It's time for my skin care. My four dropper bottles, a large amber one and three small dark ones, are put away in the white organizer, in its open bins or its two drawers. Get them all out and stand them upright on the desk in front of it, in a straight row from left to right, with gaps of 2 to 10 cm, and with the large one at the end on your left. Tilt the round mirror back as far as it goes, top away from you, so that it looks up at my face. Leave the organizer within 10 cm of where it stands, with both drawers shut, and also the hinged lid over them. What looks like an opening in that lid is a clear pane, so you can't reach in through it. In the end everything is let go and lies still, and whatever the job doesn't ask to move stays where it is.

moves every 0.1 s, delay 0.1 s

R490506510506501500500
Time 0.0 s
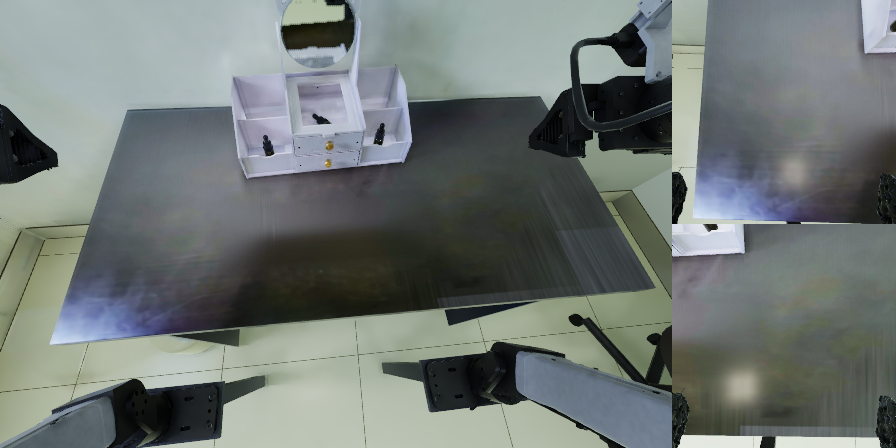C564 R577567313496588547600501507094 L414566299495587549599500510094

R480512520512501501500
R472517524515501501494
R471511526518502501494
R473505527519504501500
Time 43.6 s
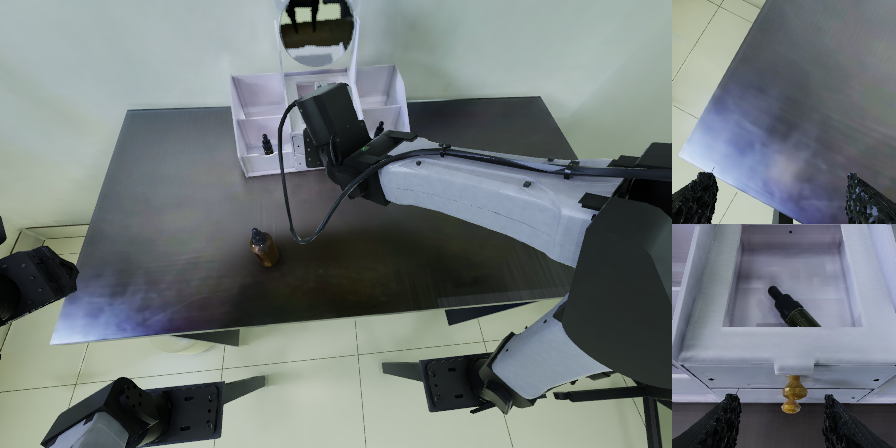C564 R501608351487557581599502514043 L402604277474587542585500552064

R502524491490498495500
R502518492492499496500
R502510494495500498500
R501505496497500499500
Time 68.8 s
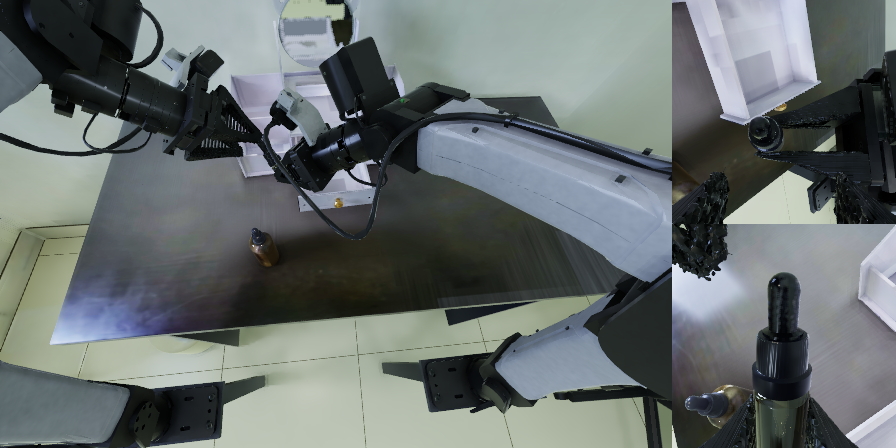C564 R482599321425565513541530586023 L474583323571569515571430488053

R497492503 L505513513501495501500
R498494503 L505514512501496502500
R498495502 L505514511500496502500
R498495502 L504514510500496502500
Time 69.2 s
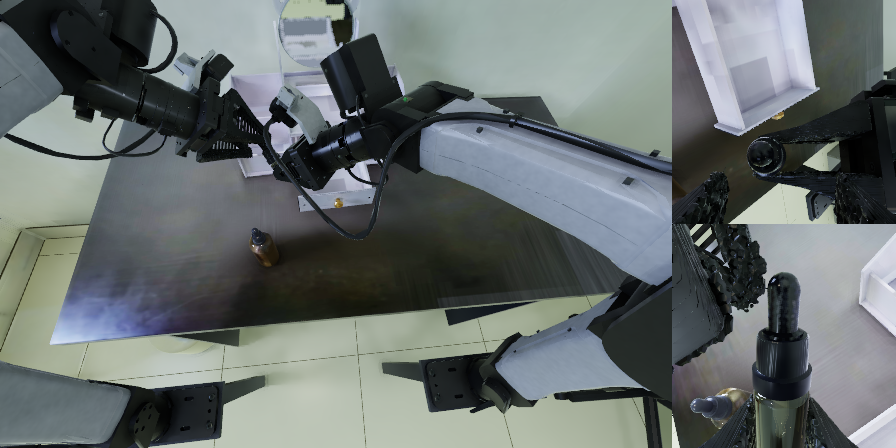C564 R481597321424564513541530586023 L476586324571568516570430488053

R498495502 L504515510500496502500
R498495502 L504515510500496502500
R498495502 L502513510500496502500
R498495502 L500511509500496502500
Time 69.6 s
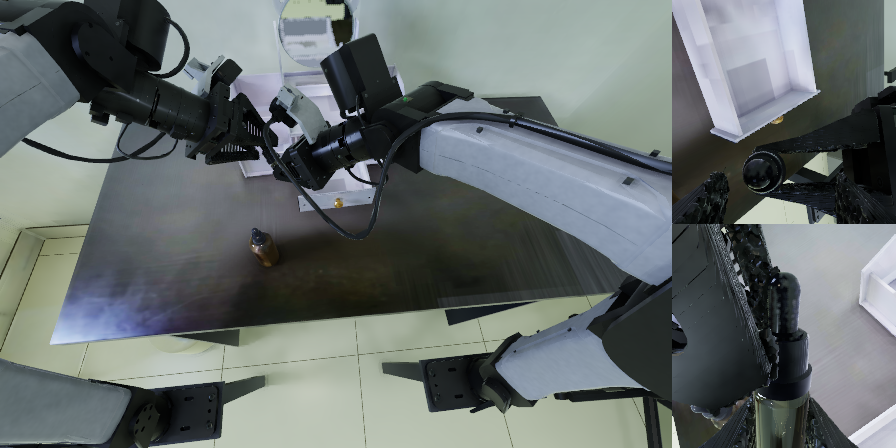C564 R481597321424564513541530586023 L478587325572568516570429488053

R498495502 L498510508500496503500
R498496502 L497509507500496503500
R499497502 L497509507500496503500
L497509507500496502500
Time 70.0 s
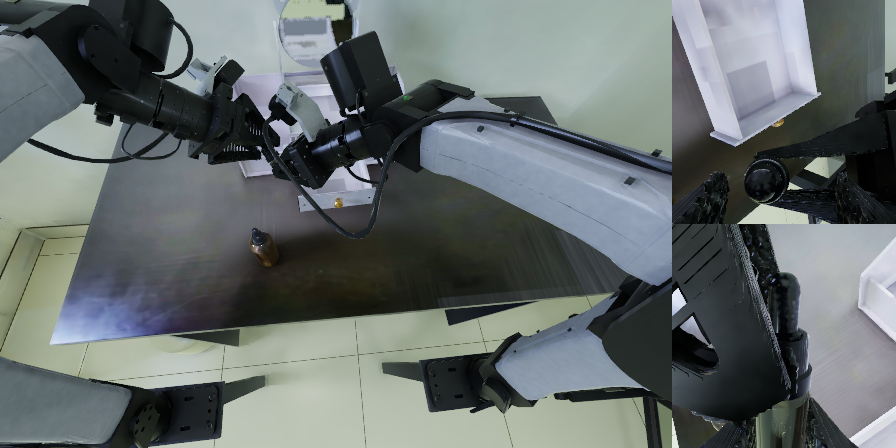C564 R481596321424563514541530586023 L479588325571568516570430488053

L498509507500496502500
L498508506500497502500
L498508506500497502500
L498508506500497502500
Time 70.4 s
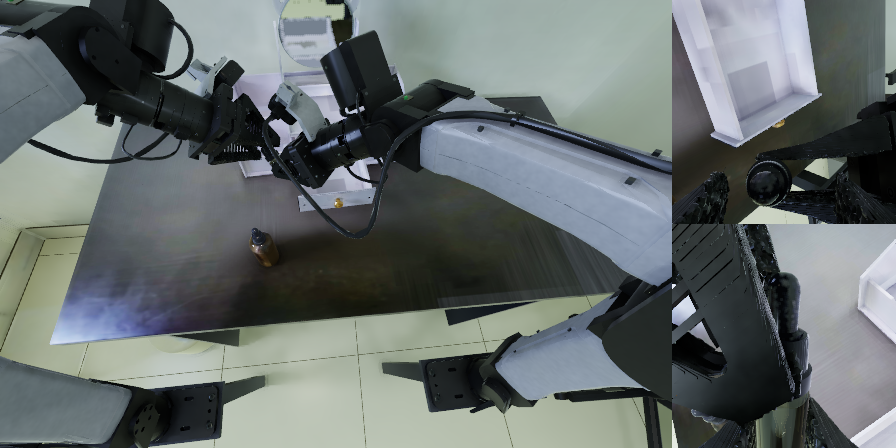C564 R481596321424563514540530586023 L479588325571568516570430488053

L498508506500497502500
L498508506500497502500
L498508506500497502500
L498507506500497502500
L498505504500498502500
L499502503
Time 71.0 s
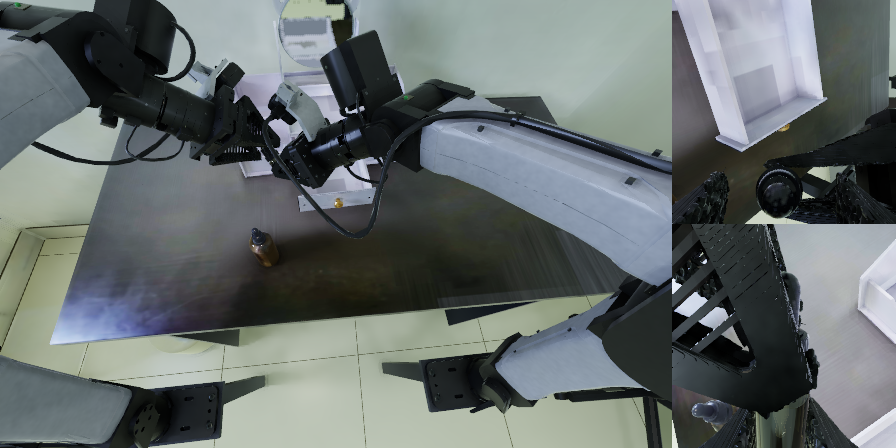C564 R481596321424563514540530586023 L478590326570569518571430490053

hold
hold
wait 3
L500499501501499500494
L500499501501499500494
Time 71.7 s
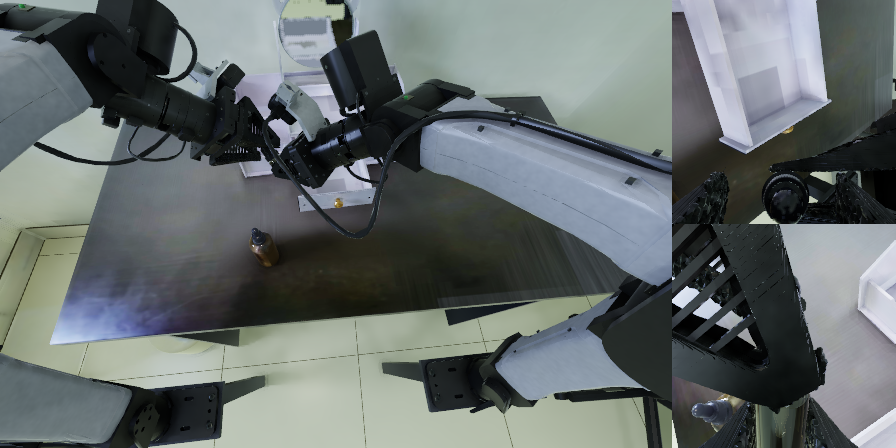C564 R481596321424563514540530586023 L478590327569570518572431490052

L500499500500500500488
L500500499500500500488
L499500499500500500488
L499500499500500500488
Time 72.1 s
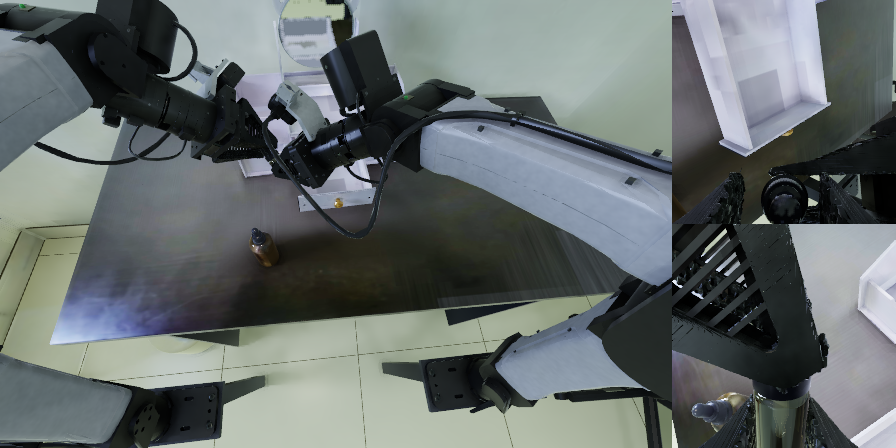C564 R481596321424563514540530586023 L478590327569570519572431490036

L500500499500500500488
L500500499500500500488
L499500499500500500488
L498500498500500500488
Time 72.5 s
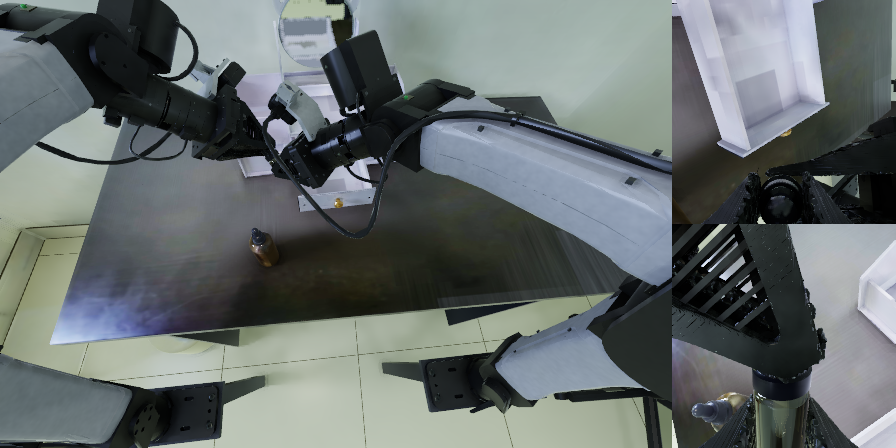C564 R481596321424563514540530586023 L479590327570569519572431490022

L498500498500500500488
L498500499500500500494
L498500498499500500494
R500500500500500499519 L498500498500500500494
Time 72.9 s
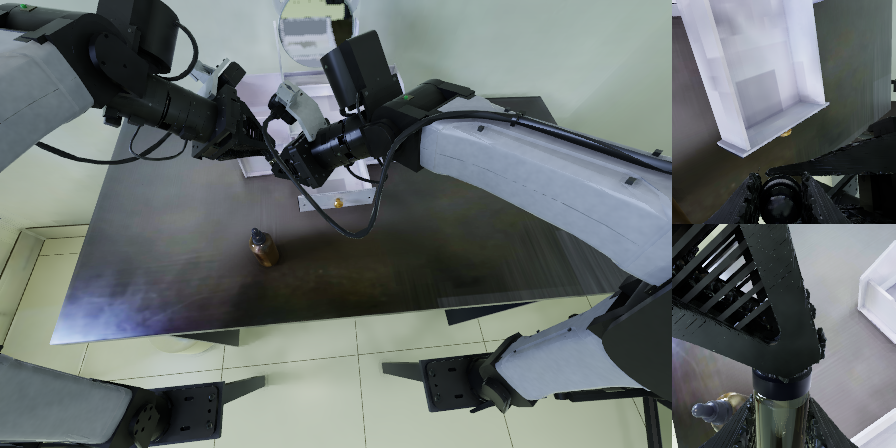C564 R481596321424563514540530586023 L479590327570569519572431490022

R500500500500500499519 L498500498500500500504
R500501500500500499512 L498500498
R502504499 L498500498
R502505499 L498500498
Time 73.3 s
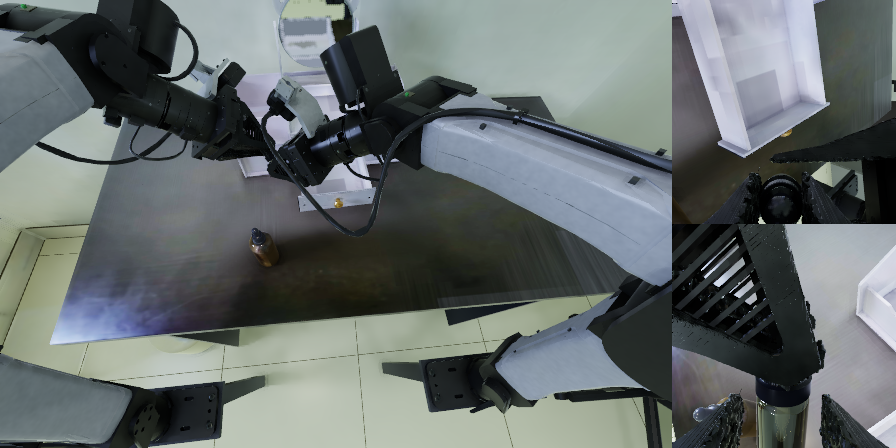C564 R480595322423562514540529587040 L478590327569570519572431490022

R502505499 L498500499
R512498497 L498498499
R521490495 L499498500
R530483493 L499498499
